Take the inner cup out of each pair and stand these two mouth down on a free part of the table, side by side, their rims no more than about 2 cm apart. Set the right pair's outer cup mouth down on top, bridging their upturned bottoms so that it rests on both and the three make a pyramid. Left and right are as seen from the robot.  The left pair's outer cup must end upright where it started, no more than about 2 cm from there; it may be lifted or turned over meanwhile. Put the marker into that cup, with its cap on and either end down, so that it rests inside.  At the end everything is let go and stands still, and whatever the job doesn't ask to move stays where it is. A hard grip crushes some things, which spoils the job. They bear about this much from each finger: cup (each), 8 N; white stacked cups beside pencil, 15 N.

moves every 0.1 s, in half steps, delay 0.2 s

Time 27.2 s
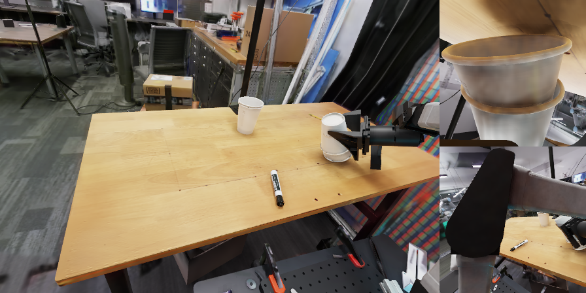C534 R591572394420536547463532413064

R534472516479498546500
R541470519477496550500
R546470521476496553500
R545464519479496549500
R539462513480498543500
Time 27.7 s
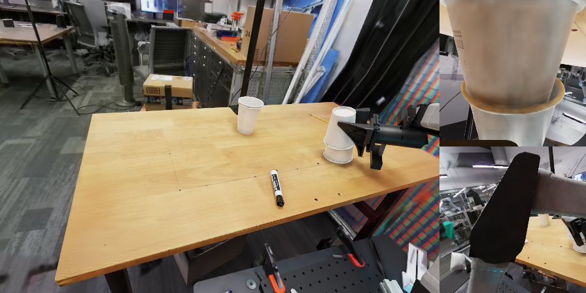C534 R597566397413520545457517411064

R525450506484498531500
R511440503489498521500
R506444501490498514500
R503454501490498511500
R503468501489498509500
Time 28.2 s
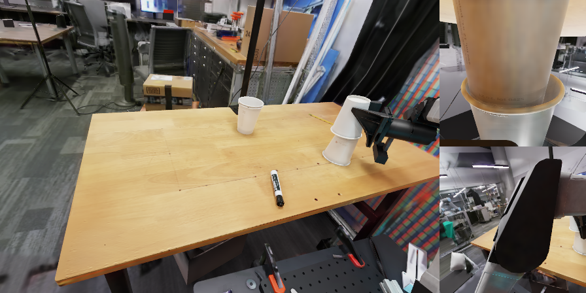C534 R603556398411507545456504410064

R502478503491498508500
R503494505493498507500
R504510507493500507500
R505520508492500505500
R506522510493500504500
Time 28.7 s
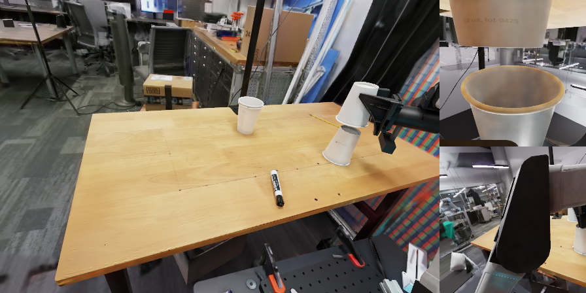C534 R603546398410506544456502410064

R506522510493500504500
R505522508493500504500
R505520508495500503500
R503512505
hold
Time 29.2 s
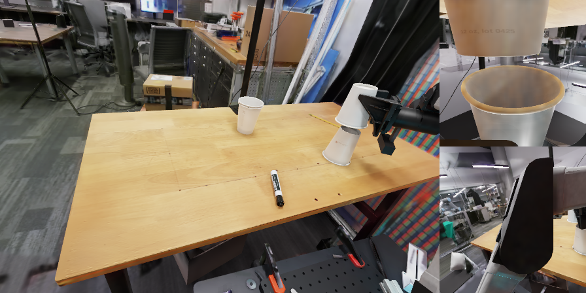C534 R603548398410506544456499410064

R500494500
R499494498
R499494498
R499494498
R500494500
R500494500
R499496498
R499496498
R499496498
R499496498
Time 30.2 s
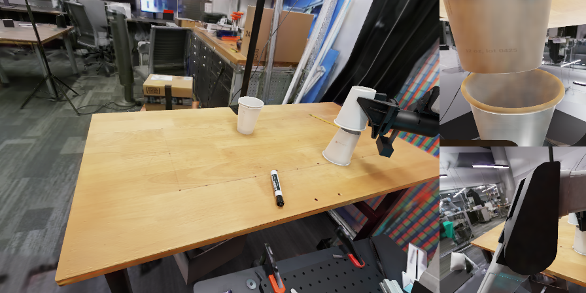C534 R603550399410506544456498410064

R499496498
R499496498
R499496498
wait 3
R491488486501500497500
R484480475501500494500
R474476467507498477500
R465476463514496458500
R451486463520492438500
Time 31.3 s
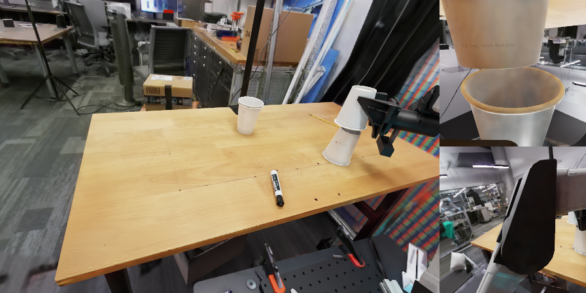C534 R603548398410506544456499410064

R438496461523490424500
R425506460525484416500
R414510462527480412500
R412516468532476412500
R414528472533476413500
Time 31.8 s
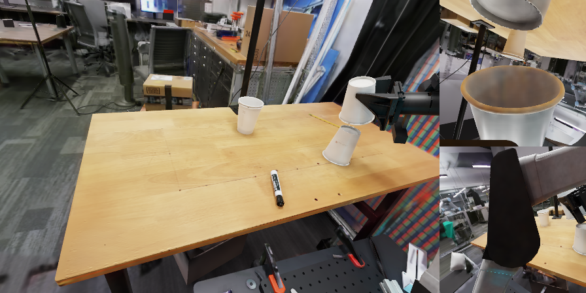C534 R594543392415530543466529411064

R417534477535474417500
R418538483538474417500
R418536490546472419500
R419536494552470420500
R420536501556470424500
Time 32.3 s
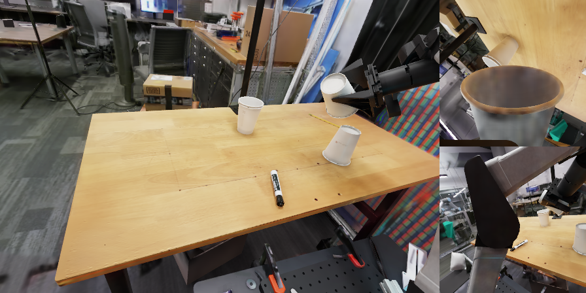C534 R574544387428559537504557418064

R421542505559470428500
R421550514561470431500
R421550521564470433500
R420548527569472437500
R418544531574472441500
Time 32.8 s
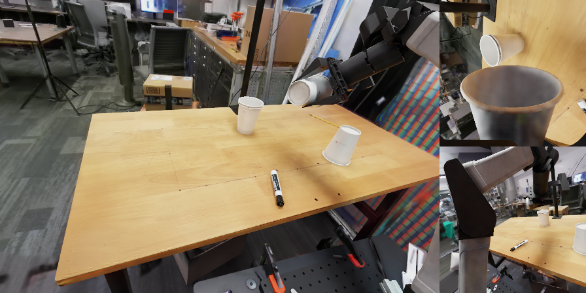C534 R553549383444571543548570447064

R418540535579474446500
R417534541584474450500
R416532543589476454500
R416530546591478457500
R416528546595482459500
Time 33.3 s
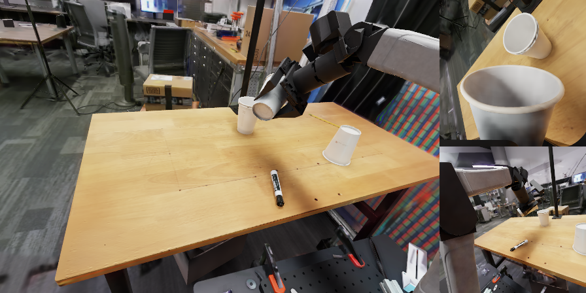C534 R532561382454567558578562490064

R417524548598486464500
R421522547602492467500
R424516545604496470500
R432512545605502472500
R436518545604506474500
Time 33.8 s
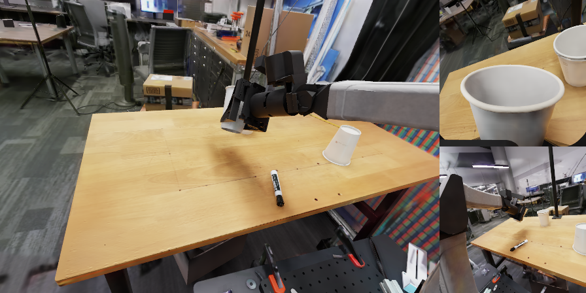C534 R513575383454544577588535532064

R444550542582510479500
R451572535559512484500
R469570526537512491500
R483560518523510500500
R495546508515510502500
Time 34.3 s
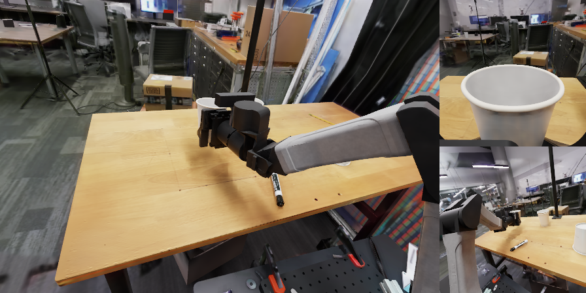C534 R499586388454510588589503546064

R500546504510508501500
R503550498504506500500
R504556495501504497500
R506552494498504494500
R504546495497504495500
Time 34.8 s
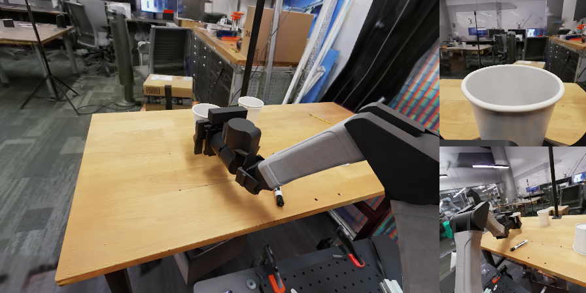C534 R497591390456500590590501544064

R503542493496504493500
R503542493496504493500
R505542492496504493500
R506542494496504493500
R505542492496504493500
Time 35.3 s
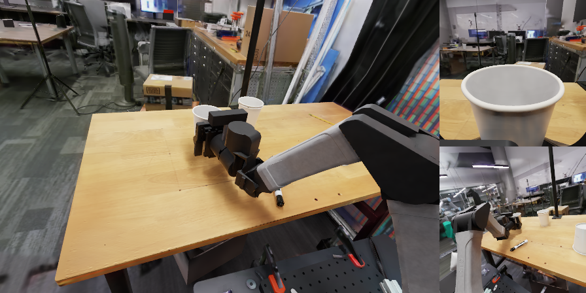C534 R497592390456499590590501544064

R504530495496502493500
R502514499
hold
R501494502
R501494502
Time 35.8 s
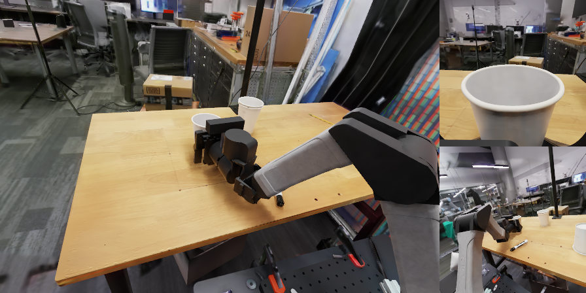C534 R497598389458503590591499542064

R501494502
R498494501
R498494501
R498494501
R500494500
R498494501
R498494501
R498494501
R498494501
R498494501
R498494501
R498494501
R500494500
R500494500501500502514
R500494500501500502511
R500494500501500502507
R500494500
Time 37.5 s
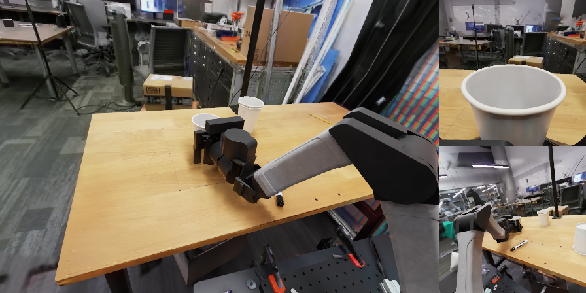C534 R497598389458503591591499542071

R500494500
R500494500
R500496500
R500496500
R500496500
R500496500
R505496490
R511494476
R522494456
R529494437
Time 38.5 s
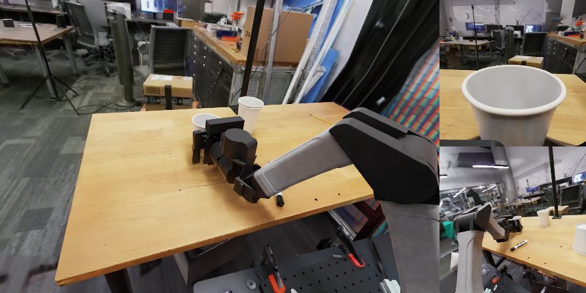C534 R498598389458503591591499542074

R531476421496502500500
R530456413490504499500
R530442431478508495500
R532446449463510490500
R544480477447514479500
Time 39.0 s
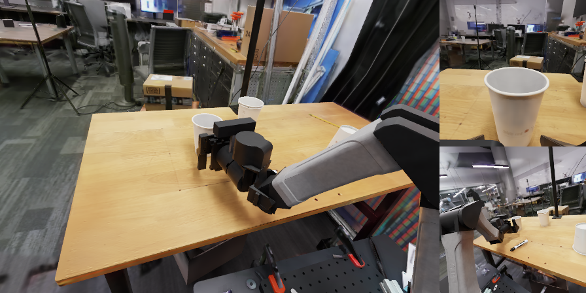C534 R502590376457504590590499543074

R555514494436516469500
R576544497424518462495
R596566494418520460495
R617574479409520460495
R626568463405522465495
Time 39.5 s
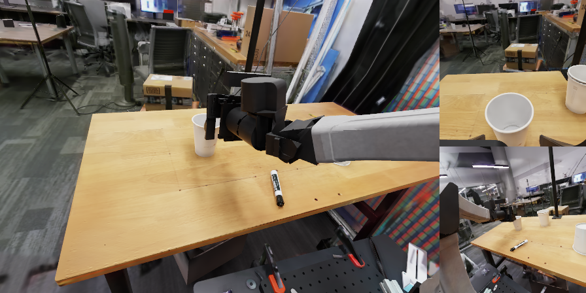C534 R507572375464526590593506536068

R631568446401526470495
R631574434398528472495
R621590422399528474495
R614598414400528476495
R597594413407528480495
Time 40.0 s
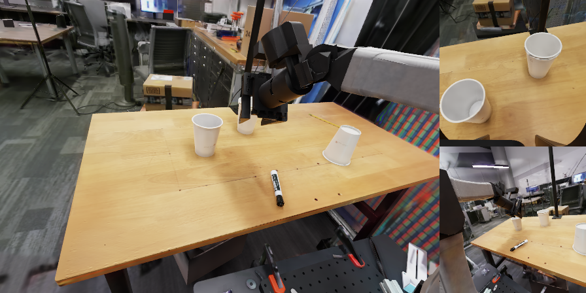C534 R529568375481565574598508518055

R582580420417526484495
R563574435430524487496
R549570446439522489495
R532576461451518490495
R522578475460514492507
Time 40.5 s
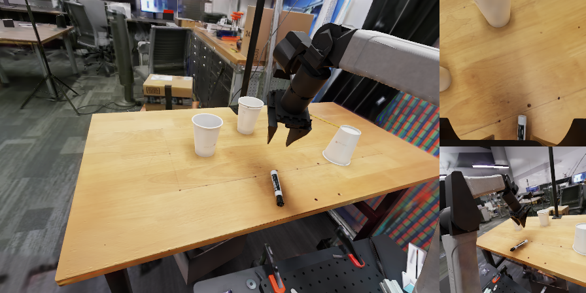C534 R546577366497591541600504498041

R511562484472508494500
R506550487481506496500
R503542489483504496500
R502540492485504495500
R501536494486504497500
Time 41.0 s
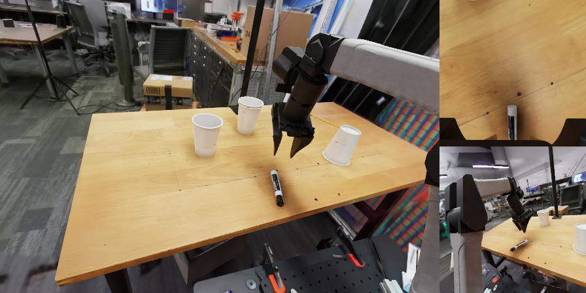C534 R549583363501596528600501493040

R503536493486504497500
R503534493488504496500
R504524495491502496500
R502512499
R500500500
